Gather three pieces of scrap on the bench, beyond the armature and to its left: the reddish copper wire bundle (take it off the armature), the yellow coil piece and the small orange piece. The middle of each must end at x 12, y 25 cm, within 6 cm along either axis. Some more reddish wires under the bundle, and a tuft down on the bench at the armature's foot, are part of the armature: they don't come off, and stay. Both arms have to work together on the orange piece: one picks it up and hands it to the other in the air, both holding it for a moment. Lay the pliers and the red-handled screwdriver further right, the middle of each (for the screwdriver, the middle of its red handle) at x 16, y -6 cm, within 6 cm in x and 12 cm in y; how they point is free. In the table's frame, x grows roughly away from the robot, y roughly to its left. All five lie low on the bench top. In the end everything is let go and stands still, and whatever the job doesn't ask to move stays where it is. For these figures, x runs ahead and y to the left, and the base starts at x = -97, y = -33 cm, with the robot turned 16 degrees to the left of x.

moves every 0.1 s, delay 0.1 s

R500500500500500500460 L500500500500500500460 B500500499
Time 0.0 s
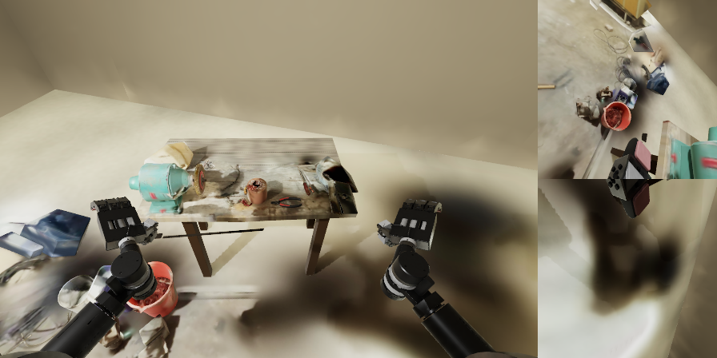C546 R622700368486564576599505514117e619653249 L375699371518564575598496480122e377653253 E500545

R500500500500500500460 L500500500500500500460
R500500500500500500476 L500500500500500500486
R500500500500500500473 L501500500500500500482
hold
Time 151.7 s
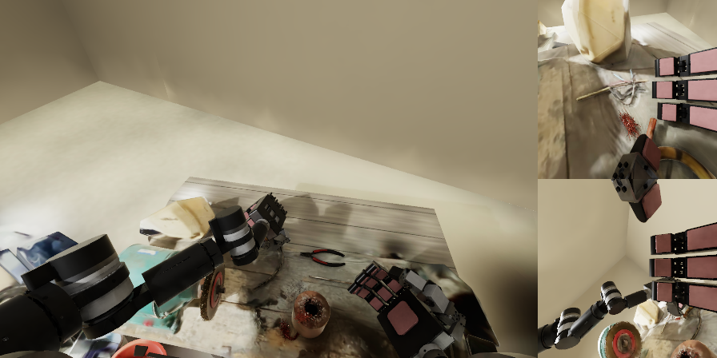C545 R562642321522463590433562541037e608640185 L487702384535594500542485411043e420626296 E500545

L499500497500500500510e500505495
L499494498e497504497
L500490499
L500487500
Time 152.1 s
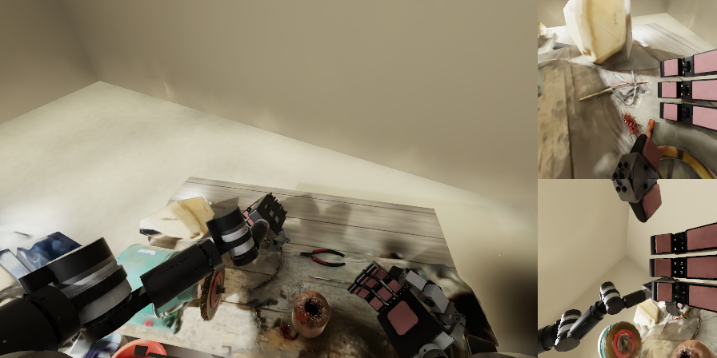C545 R562642321522463590433562541037e608640185 L486700384534594500542485411052e419627296 E500545

L500486500
L500486500
L500486500
L500486501e494493511
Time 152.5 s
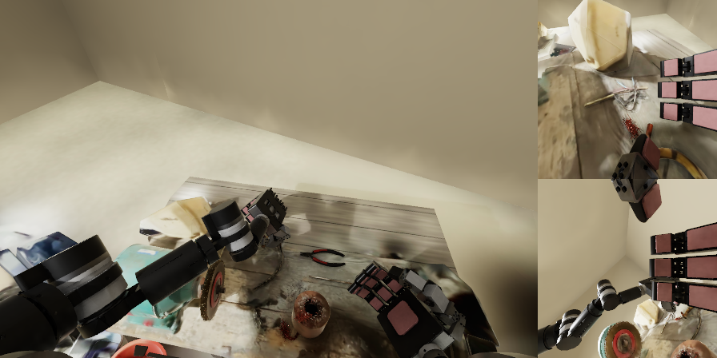C545 R562642321522463590433562541037e608640185 L486694383535594500542484411052e417627298 E500545

L500489501e495493510
L504491499
L509492496
L511492494
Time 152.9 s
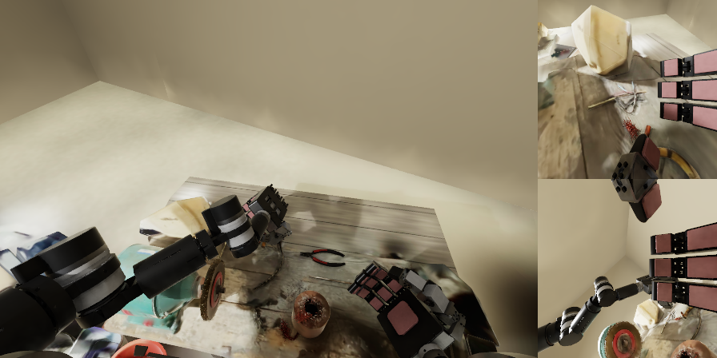C545 R562642321522463590433562541037e608640185 L488689383535594500542485411052e417625300 E500545

L510492494
L510492495
L510492495
L510492495
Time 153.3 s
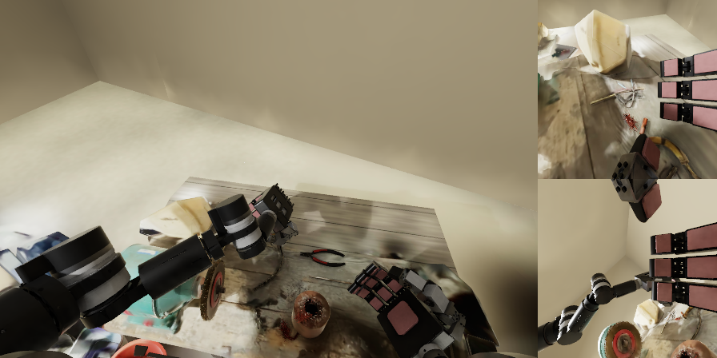C545 R562642321522463590433562541037e608640185 L492686380535594500542485411052e420623300 E500545

L509492496e506493504
L507490496e503493506
L505487498
L504487498
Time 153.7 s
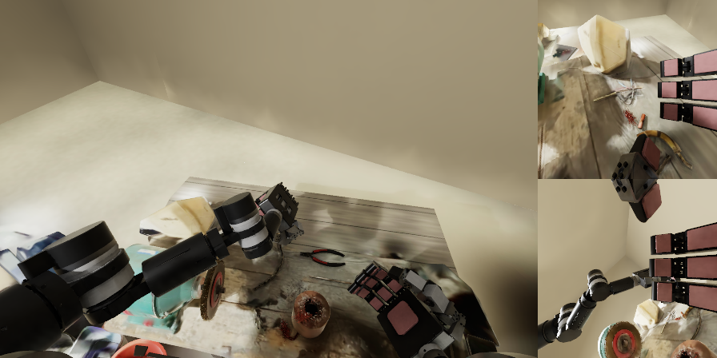C545 R562642321522463590433562541037e608640185 L495682379535594500542485411052e422621301 E500545

L504487497
L505487497
L505487497
L504488497
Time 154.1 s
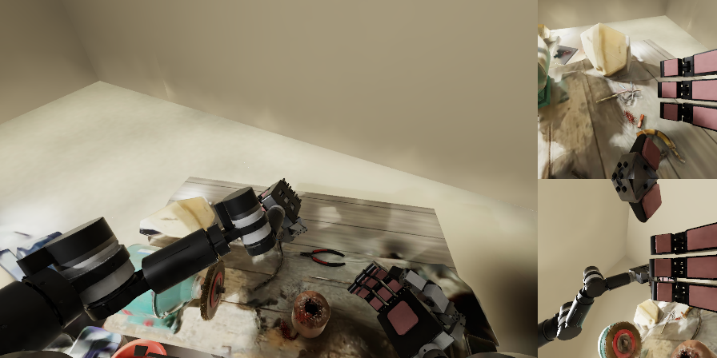C545 R562642321522463590433562541037e608640185 L497676377535594500542485411052e422619303 E500545

L502494499e500493506
Le499495505
hold
hold
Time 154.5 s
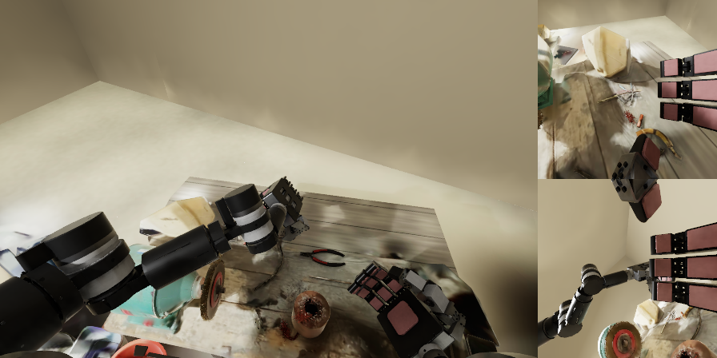C545 R562642321522463590433562541037e608640185 L498675377535594500542485411052e422617304 E500545

hold
hold
hold
hold
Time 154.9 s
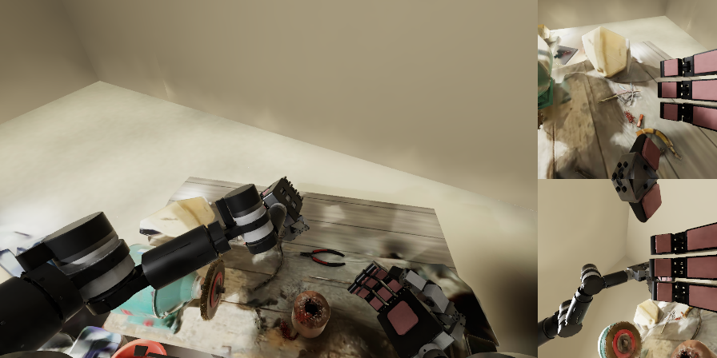C545 R562642321522463590433562541037e608640185 L498675377535594500542485411052e422617304 E500545

hold
hold
hold
hold
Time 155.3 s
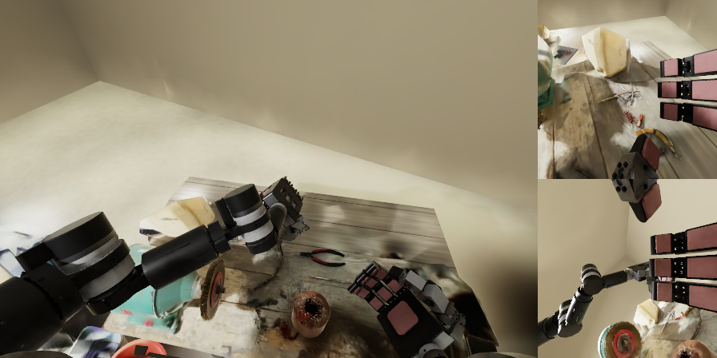C545 R562642321522463590433562541037e608640185 L498675377535594500542485411052e422617304 E500545

hold
hold
hold
hold
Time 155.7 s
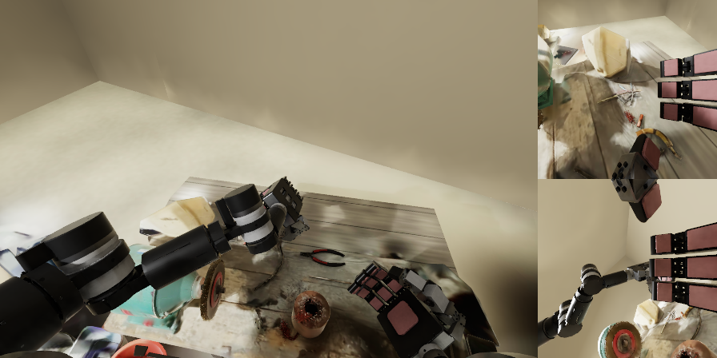C545 R562642321522463590433562541037e608640185 L498675377535594500542485411052e422617304 E500545

done
